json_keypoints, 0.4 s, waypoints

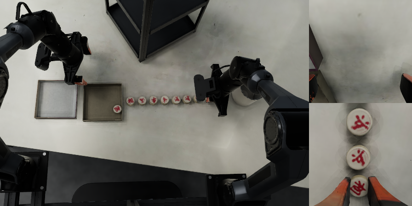R 292 -227 18, -4 12 -99, 98 19 -1, 24. L 331 185 29, 2 -32 -95, 100 5 0, 100. Camera -2 0 858, 28 -6 -96, 11 -99 9
{"right": {"points": [296.3, -241.9, 137.5, 270.6, -231.2, 18.7, 313.4, -223.1, 18.2]}, "left": {"points": [329.2, 222.5, 143.1, 391.0, 187.7, 29.3, 271.4, 181.4, 29.3]}}

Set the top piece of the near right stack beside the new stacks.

{"right": {"points": [294.9, -241.3, 132.9, 273.0, -229.9, 14.4, 304.8, -224.2, 13.5]}, "left": {"points": [330.6, 221.7, 143.5, 391.1, 186.9, 29.0, 271.4, 182.0, 29.8]}}
